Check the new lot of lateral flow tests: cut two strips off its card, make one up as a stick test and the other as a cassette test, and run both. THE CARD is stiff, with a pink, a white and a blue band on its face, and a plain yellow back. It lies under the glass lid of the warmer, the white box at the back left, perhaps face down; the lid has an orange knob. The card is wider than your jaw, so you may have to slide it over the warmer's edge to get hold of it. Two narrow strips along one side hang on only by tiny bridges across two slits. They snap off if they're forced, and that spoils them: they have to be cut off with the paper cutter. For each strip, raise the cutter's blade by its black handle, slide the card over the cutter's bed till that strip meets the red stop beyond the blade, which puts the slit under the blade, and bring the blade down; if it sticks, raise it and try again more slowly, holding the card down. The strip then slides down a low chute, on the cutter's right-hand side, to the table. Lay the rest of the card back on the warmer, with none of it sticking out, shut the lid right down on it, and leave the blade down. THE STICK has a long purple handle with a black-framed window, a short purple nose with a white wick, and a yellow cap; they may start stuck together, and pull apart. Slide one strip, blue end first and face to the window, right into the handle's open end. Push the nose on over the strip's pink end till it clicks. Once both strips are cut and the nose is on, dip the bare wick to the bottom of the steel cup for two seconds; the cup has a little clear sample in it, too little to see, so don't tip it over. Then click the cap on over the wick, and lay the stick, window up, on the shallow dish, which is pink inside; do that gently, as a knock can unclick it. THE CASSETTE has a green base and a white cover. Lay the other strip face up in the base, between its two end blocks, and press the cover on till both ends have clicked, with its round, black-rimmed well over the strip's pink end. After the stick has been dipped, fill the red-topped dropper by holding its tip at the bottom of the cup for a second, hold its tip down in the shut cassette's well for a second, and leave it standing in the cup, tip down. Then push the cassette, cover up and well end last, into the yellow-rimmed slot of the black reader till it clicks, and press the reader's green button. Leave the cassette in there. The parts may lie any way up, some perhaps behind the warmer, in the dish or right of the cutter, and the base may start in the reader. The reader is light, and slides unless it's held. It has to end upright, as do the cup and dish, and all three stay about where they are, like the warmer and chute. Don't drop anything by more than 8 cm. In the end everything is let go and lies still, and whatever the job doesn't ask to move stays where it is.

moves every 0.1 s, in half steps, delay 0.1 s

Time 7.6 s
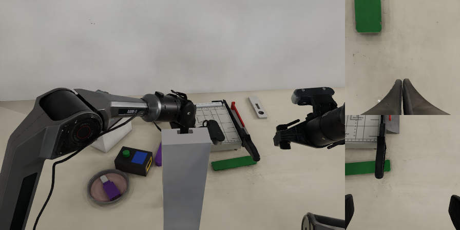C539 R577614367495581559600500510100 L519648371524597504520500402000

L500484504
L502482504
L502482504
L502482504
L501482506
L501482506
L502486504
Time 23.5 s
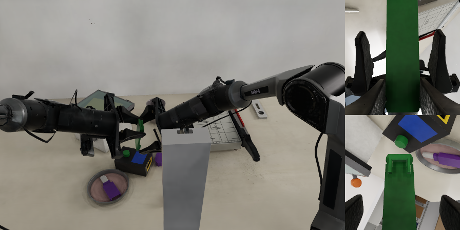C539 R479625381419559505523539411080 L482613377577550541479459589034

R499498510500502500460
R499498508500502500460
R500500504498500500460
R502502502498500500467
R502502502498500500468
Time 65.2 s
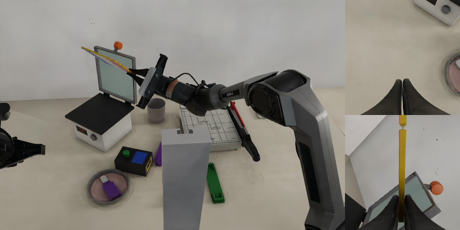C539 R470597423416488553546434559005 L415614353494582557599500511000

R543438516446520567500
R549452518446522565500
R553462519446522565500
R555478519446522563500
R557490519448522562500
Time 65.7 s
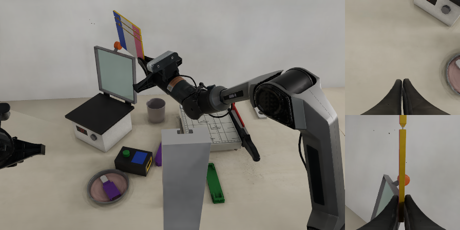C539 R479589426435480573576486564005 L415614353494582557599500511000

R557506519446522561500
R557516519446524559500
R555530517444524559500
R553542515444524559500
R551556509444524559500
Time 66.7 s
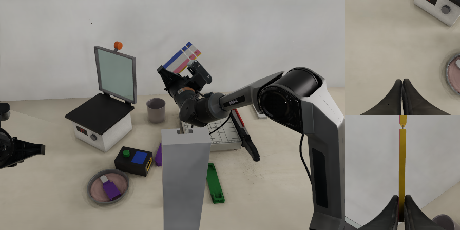C539 R501608431478513597560580503005 L415614353494582557599500511000

R520598480447530557500
R516606475447530557500
R508600475451526550500
R504588474458524544500
R498564480471516532500
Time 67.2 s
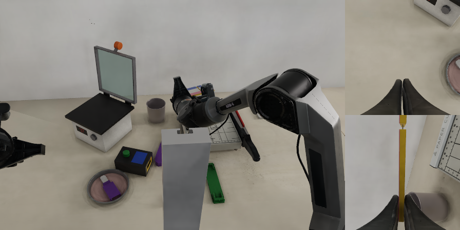C539 R507626428490539591520591463005 L415614353494582557599500511000

R493544483480510522500
R491526491489504511500
R491514493493498505500
R490508497
R490504497
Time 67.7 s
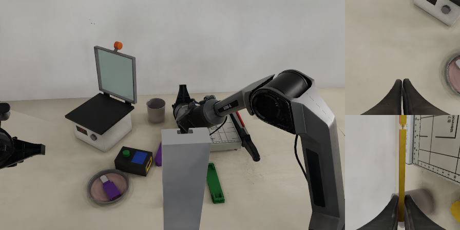C539 R508633425492548587504588452005 L415614353494582557599500511000

R490504497
R490502497
R492502499
R492502499
R492502499
R490502497
R490502497
R492502499
R494500499
R494500499
R494500499
R494500499
R494500499
R494500499
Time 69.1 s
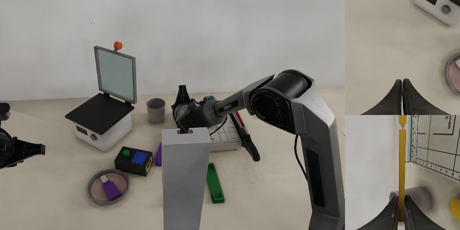C539 R507633425491549587504587451005 L415614353494582557599500511000

R496500500
hold
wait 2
R494516499
R490532499
R490536499
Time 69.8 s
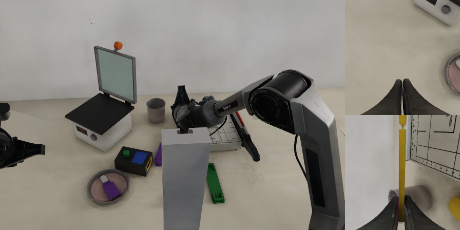C539 R506635425490549587505587451005 L415614353494582557599500511000

R492532499
R496516500
R500506500
R500504500
R500504500
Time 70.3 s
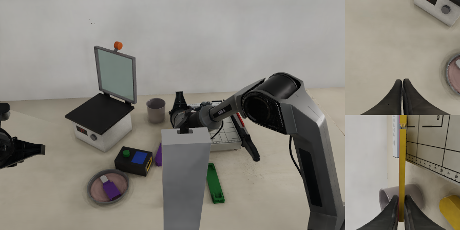C539 R505639425489549587506587451005 L415614353494582557599500511000

R500504498
R500504498
R500504498
R502504500
R502504500
R502504500
R502504500
R502504500
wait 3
R500510498496502500528
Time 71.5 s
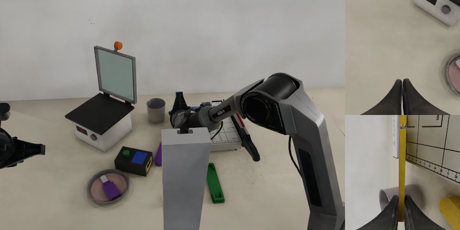C539 R505639425490548587505588452005 L415614353494582557599500511000

R500516496492502499528
R501528492486500499518
R497534488480500498500
R495540488476498498500
R495542488474498498500
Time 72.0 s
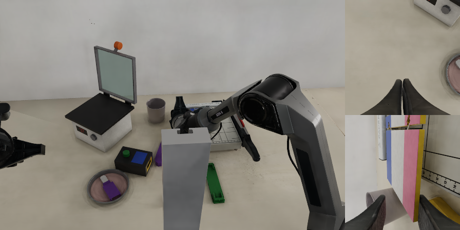C539 R505645423492555583507583445032 L415614353494582557599500511000

R497538490476498500500
R499532492478500500500
R498520496484500503500
R496512498488500503500
R496506500494500503500
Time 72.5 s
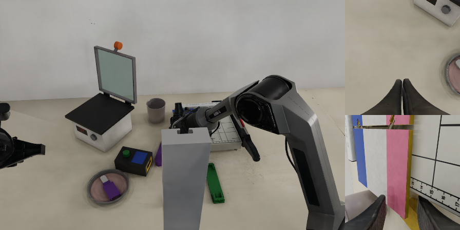C539 R506652420493566574508575434032 L415614353494582557599500511000

R496500502
R496498502
R496498504
R496496504
R496496504
R496498502
R496498504
R496498504
R496496504
R496498502
R496498502
R496498502
R496498502
R496498504
R496498502
hold
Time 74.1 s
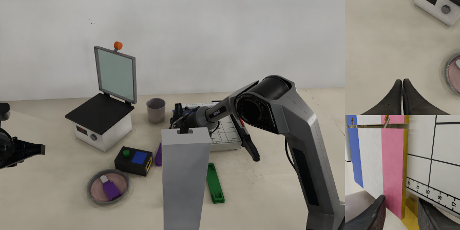C539 R505652420492568573508574433032 L415614353494582557599500511000

hold
hold
hold
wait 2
R501494492500500500517 L513506507495500491500
R501492484500500500517 L525510516487500483500
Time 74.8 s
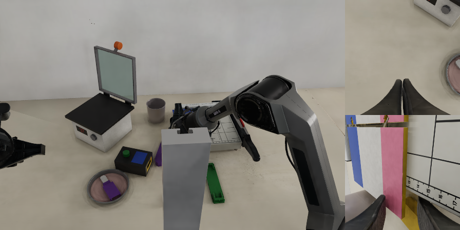C539 R505652420492568573507573432036 L415614353494582557599500511000

R509482465500498498509 L559520537471498465500
R521476446501496494500 L587526556458496452500
R559462447506486482500 L612530574450494451500
R594454460511476469500 L625530586446496457500
R625450471514464455500 L630526594455500468500
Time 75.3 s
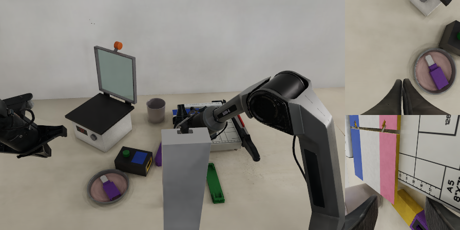C539 R508647412489568572514573433048 L430619363515592535596478515000

R659456478517460443500 L630526596462504478500
R643458471517454441500 L630524598477508488500
R608456460517444445500 L628526600485512493500
R581464451515438447500 L627526602496516498500
R567472448513438447500 L625528604504520500500
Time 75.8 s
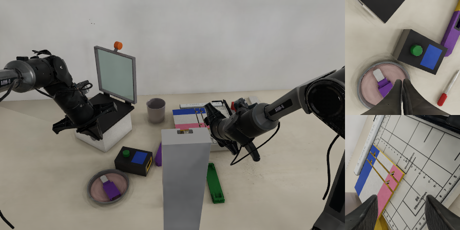C539 R537638405489564576560565453048 L458626386528595514594470515000

R553478447511438447500 L623528606516526503500
R543482446509438449500 L619528609524530506500
R537488449507438446500 L614528619535534509500
R535494451505440446500 L611528627545538512500
R540498455499444442500 L601532630555544517500
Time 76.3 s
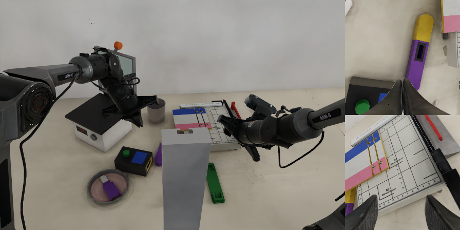C539 R547634396480566573589543485048 L480632405529594519596471496000

R546502460495448439500 L590532633560548522500
R555510467489462443500 L568530615558546523500
R563514474485474448500 L549528599552542525500
R552512483485488463500 L530518571540530520500
R539508487488498475500 L520508550529522515500
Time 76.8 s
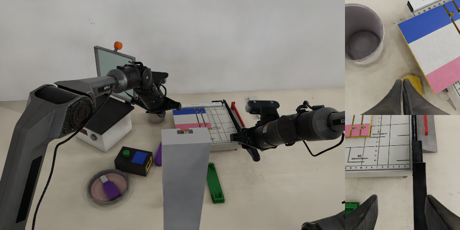C539 R557636389487577562599508511048 L494641427526587541592491462000

R523502494495504488500 L513498529519514508500
R510498499 L513492517514510505500
R502494502 L511490511510506503500
R498494504 L511492509508504501500
R496494504 L511492509506504501500
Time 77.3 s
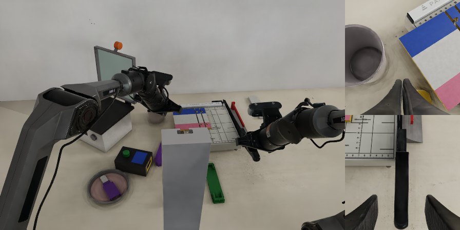C539 R562637387494581558600500510048 L495643431524585546590498456000

R496494504 L511492509506504501500
R496494504 L509492509506504501500
R496494504 L509494507506504501500
R494494503 L510494505506504503500
R494494503 L508494505506504503500
R496494504 L510494505506504501500
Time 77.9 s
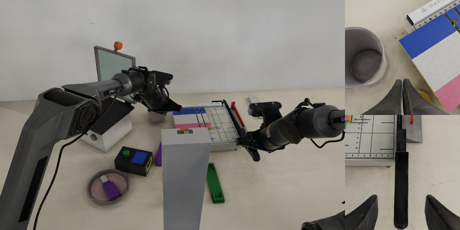C539 R562637387494581558600500510048 L495642431524585547590499455000

R496494504 L510494505506504501500
R496494504 L510494505504504500500
R496494504 L508494505504504500500
R496494504 L508494505504504500500
R494494503 L508494505
R494494503 L508494505
R494494503 L508494505
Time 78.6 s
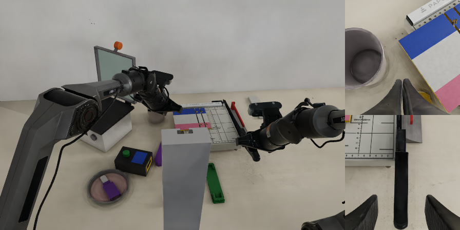C539 R562637387494581558600500510048 L495642431524585547589499455000

R496494504 L508494505
R496494502 L507494507
R496494502 L508494505
R494494501 L508494505
R494494501 L508494505
R496494502 L508494505
R496494504 L508494505
R496500504496498500500 L510500505
R494508503490498499500 L510504505
R495530506472500497500 L511514507
R498550504456502496500 L515522507506504501500
R497560506454502496500 L519526508506504499500
R495564506460500498500 L519528508506504499500
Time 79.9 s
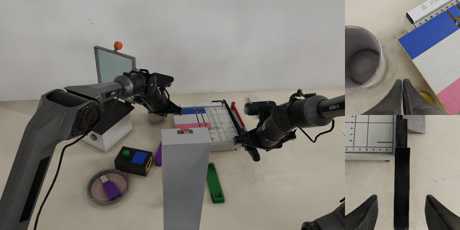C539 R561642388496589545600499510048 L496645432525585547589499455000

R495554506476500500500 L518528506
R497542508488500499500 L514528503
R497526508 L512520501
R497516510 L512512501
R497506512 L510506503
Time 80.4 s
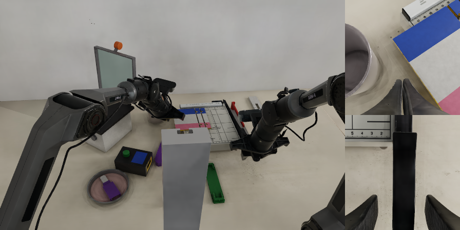C539 R561651389497595530599500510048 L498650433525584548589500454000

R497502510 L508504501
R497500508 L508502503
R497500508 L508500503
R497500508 L508500503
R497500508 L508500503
R497500508 L508498503
R497500508 L508498503
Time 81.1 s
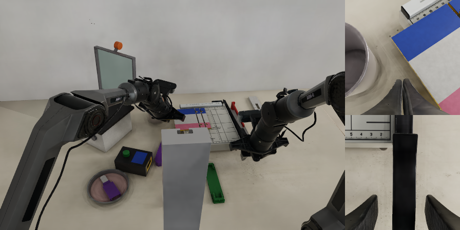C539 R561652389497595530600500510048 L498651433525584548589500454000

R497500506 L508498503
R498500504 L506498503
L506498503
L504498502
L504498502
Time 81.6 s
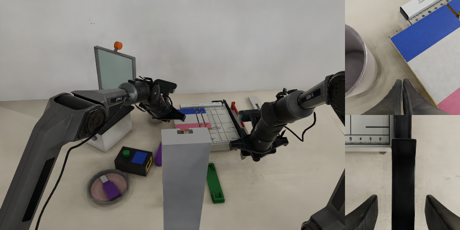C539 R561652390497595531600500510048 L498651433525584548589500454000

L504498502
L504498502
L504498502
L504498500
hold
R500500500500500500460
R500500500500500500460
R500500500500500500466
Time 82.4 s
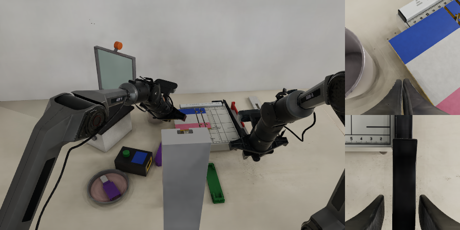C539 R561652390498595531600499509018 L499651433526584548588500453000

R498500500500500502484
R498500500500500502484
R498500500500500502484
hold
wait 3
R498480502502500500490
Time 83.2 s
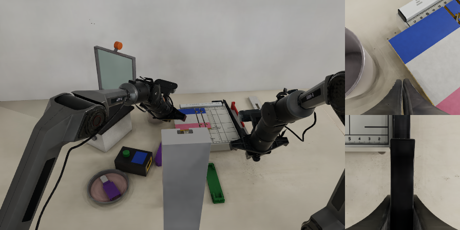C539 R561652390497595531600500510018 L499651433526584548588500453000

R497458506506500501490
R496410518512500501490
R495366528518500502490
R494340546522500502490
R493330560526500504490
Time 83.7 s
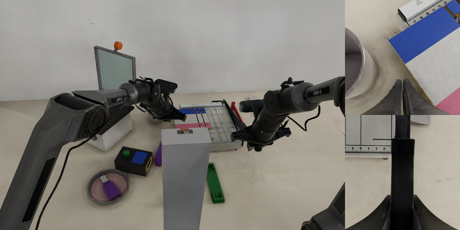C539 R561639393497594534599499511018 L499651433526584548588500453000

R491330576528502505490
R490326591532502505490
R486326609538502505490
R485328623541502508490
R489368599537502507490
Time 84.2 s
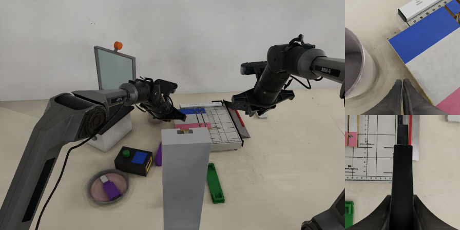C539 R560617403497593537599498512018 L499651433526584548588500453000

R491404576535504507490
R493432552532504507490
R494446540528504507490
R495452534526504506490
R495458528526504506490
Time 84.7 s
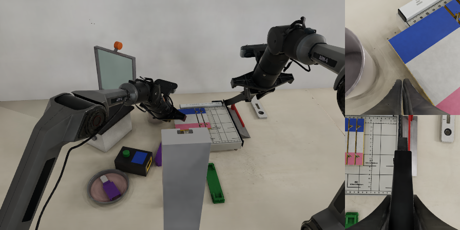C539 R559610409497591540599499512018 L499651433526584548588500453000

R495456530526504504490
R495456530526504504490
R495456530524502504490
R495456530524502504490
R495456530524502504490
R495456530524502504490
R495456530524502504490
R495456530524502504490
R495456530524502504490
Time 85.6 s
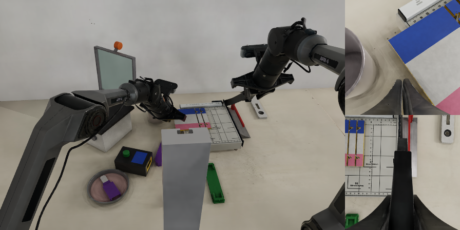C539 R559610409496591542599499511018 L499651433526584548588500453000

R495458528522502504490
R496460526520502504490
R496464522518502504490
R496468520516500503490
R496468520514500501490
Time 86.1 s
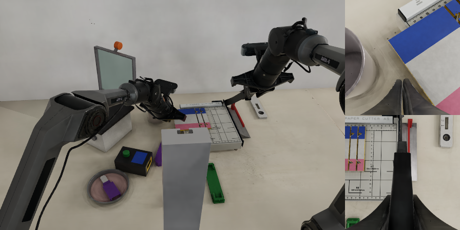C539 R559609410496589545599500510018 L499651433526584548588500453000

R496470518514500501490
R497472516512500501490
R497472516512500501490
R497474514512500501518 L500502496
R497474512512500501518 L501506492
R499482506508498501514 L503504492
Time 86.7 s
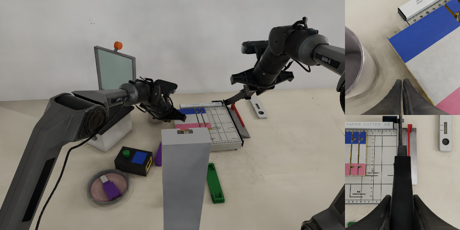C539 R558606413495586551600501510026 L499652432526584548588500453000

R508522481490500497500 L502498496
R513548467480500494500 L512492501504502498500
R511554463478500494500 L520490504506504497500
R513554463476500494500 L532490505509504495500
R513552463476500494500 L538492505509506495500
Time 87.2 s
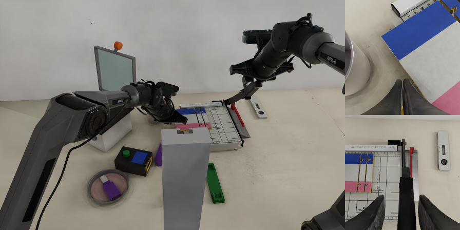C539 R557601415493581558599502510034 L501652432527583549588500452000

R513550465476500494500 L544494506509506495500
R513548465478502494500 L545496508511506493500
R513548467478502494500 L545498508511506493500
R511546469478500494500 L545502508509506493500
R513544469478500494500 L552504507509508493500
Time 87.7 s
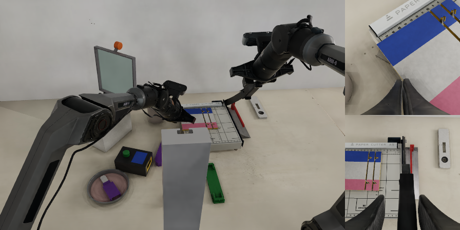C539 R557602414493581558599502510034 L509650433532578553585500448000

R513544469478500494500 L556508505509508493500
R513544471478500494500 L564508506511508491500
R513544471478500494500 L568506504511508491500
R513546469478500494500 L566504506511508491500
R513546469478500494500 L560500505511508491500
